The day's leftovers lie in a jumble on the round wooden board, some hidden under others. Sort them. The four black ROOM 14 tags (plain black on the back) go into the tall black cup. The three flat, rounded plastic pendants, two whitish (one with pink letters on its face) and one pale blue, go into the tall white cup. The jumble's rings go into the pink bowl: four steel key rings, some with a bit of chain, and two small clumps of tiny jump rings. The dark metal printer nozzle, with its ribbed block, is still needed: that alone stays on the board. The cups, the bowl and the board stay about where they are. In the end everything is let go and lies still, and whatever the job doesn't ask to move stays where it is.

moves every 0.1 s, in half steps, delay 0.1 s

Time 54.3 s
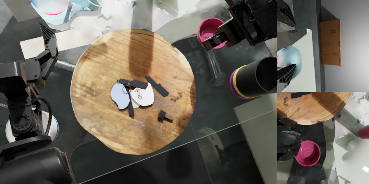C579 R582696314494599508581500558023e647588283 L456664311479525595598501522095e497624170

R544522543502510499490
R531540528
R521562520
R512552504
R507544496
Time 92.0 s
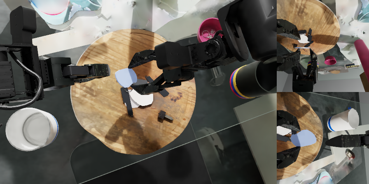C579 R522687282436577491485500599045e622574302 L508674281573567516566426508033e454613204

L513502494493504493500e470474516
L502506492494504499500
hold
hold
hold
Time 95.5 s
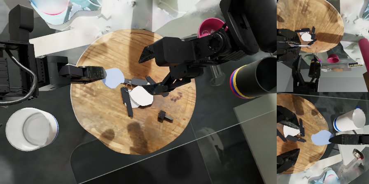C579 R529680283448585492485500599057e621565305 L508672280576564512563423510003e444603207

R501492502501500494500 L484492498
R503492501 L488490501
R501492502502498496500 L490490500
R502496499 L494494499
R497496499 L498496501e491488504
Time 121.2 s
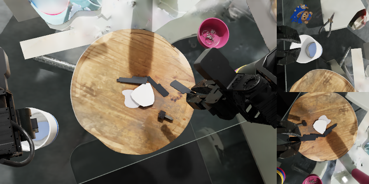C579 R564681273480597517563499578013e652587278 L461672248490600498597510522014e427578187

R540480516497494495490
R557476512494492492490
R568470522496490491490
R542480515498494494490
R542480515498496494490
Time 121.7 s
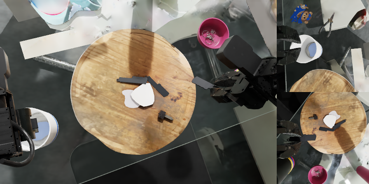C579 R577675276485598512557499582013e659577278 L461672248490600498597510522014e427578187

R556474511493492493490
R568470519494490492490
R541480518498494494490
R542482515498494494490
R558480514494490492490
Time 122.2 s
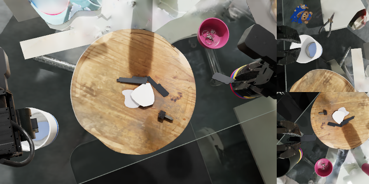C579 R589670279490599506550500586013e664568276 L461672248490600498597510522014e427578187

R572478521495490489490
R543486517498496494490
R543488517500496493490
R559488513496490491490
R573486518497488488490
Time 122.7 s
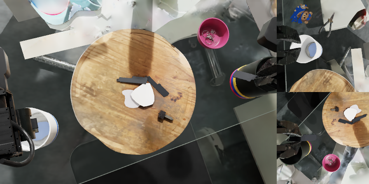C579 R603666282497600501543500590013e668562273 L461672248490600498597510522014e427578187

R546490515498494494490
R544496511497494492490
R561500512495490489490
R566500516495490489490
R540528509498496494490
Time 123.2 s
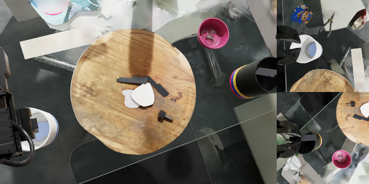C579 R618665285506600498534500594013e670558270 L461672248490600498597510522014e427578187

R513558501
R505560487
R503560486
R500570490
R501562487
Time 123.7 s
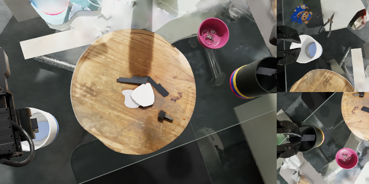C579 R621678288507600499533498594013e669562271 L461672248490600498597510522014e427578187

R501562487
R500570493
R501562487
R500562486
R499570491
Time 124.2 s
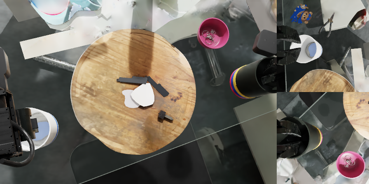C579 R621693288507600499533499594013e665570273 L461672248490600498597510522014e427578187

R501548487
R501536487
R499540496
R500528493497500499514
R500510490497500499509
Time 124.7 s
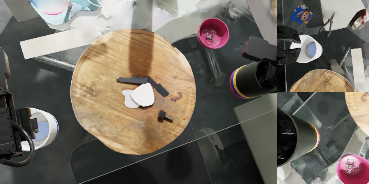C579 R621704287507600499534499594013e662576275 L461672248490600498597510522014e427578187

R501502494500500500506
R501502494
R501502494
R501502494
R499500496
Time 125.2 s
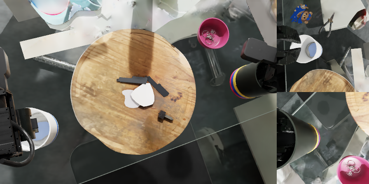C579 R621705287508600498533499594021e662576275 L461672248490600498597510522014e427578187

R501472497
R501444497
R500416510
R500402510
R497396514
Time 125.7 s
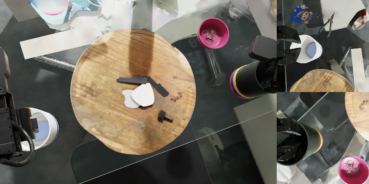C579 R621693284508600496534501594021e665570273 L461672248490600498597510522014e427578187

R496398512
R486414515
R477428513
R482460510
R493486512
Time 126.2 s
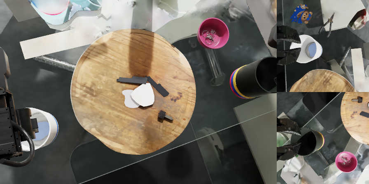C579 R618672285508600497534500594021e669562271 L461672248490600498597510522014e427578187

R501498504
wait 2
R472500502502496506500
R443500502503494512500
R423502501505492514500
R422504499505492514500
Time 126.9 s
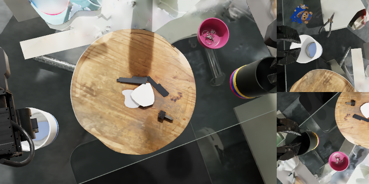C579 R611671286503600499531500595021e668562273 L461672248490600498597510522014e427578187

R420504499504492517500
R445504496502494511500
R447510497502494511500
R435518496502494513500
R426522494501494516500
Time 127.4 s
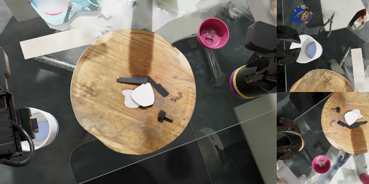C579 R597672286493600503526499596021e664567276 L461672248490600498597510522014e427578187

R448516494500494510500
R452520494500494510500
R440528497501494512500
R432532493500494514500
R449524493500496510500
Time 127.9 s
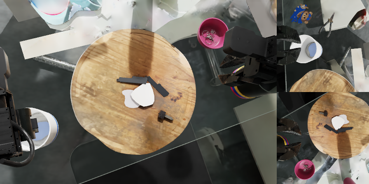C579 R580678286480598504521500598021e659574280 L461672248490600498597510522014e427578187

R453524491501496509500
R439528495501494512500
R431532491499492513500
R452524494501494509500
R451524492500496510500
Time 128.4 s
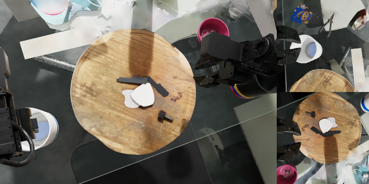C579 R565684286471595504516501599021e652581282 L461672248490600498597510522014e427578187

R441530494501494512500
R431534494502494513500
R451524492500496510500
R453524491500494510500
R442528496501494512500
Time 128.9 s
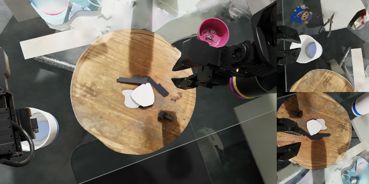C579 R552690286461592504511500599021e646588284 L461672248490600498597510522014e427578187

R437530492501494512500
R452524494500496510500
R461520492500496507500
R468520495502496506500
R467516494500496507500
